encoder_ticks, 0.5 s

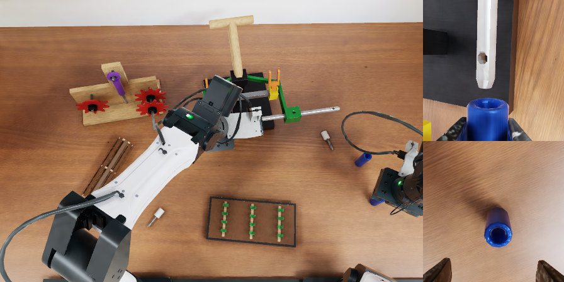R joints -26 75 48 -55 -1 0, 208 -343 87, 13 -5 -99, -43 -91 -1, 50. L joints -32 99 74 -35 -2 53, 366 22 131, 44 -25 -86, -90 -13 -42, 22. Camera 25 41 881, 37 2 -93, 0 -100 -2
1755,2898,2589,1420,2042,2049,50,1684,3171,2886,1653,2026,2655,22

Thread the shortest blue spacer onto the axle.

1753,2895,2589,1419,2045,2055,51,1681,3174,2889,1653,2023,2655,11
